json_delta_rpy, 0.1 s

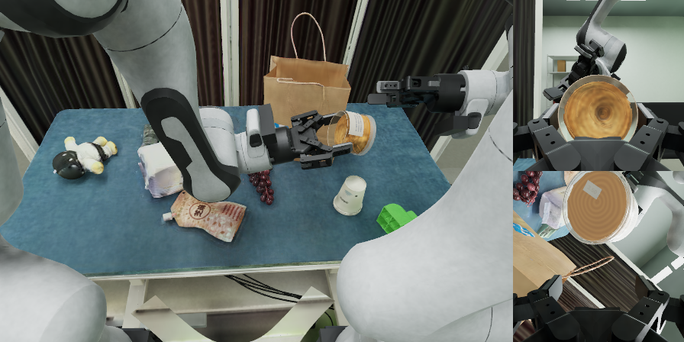R 425 -282 306, 15 98 -11, -63 18 75, 85. L 365 -215 255, 5 -97 26, -100 -5 1, 81. Camera -132 -22 692, 67 -3 -75, -2 -100 2

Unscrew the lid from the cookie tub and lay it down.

{"right": {"position": {"x": -5.1, "y": -2.5, "z": -5.4}, "rotation": {"roll": 3.2, "pitch": -1.5, "yaw": 1.6}}, "left": {"grip": 0.82}}
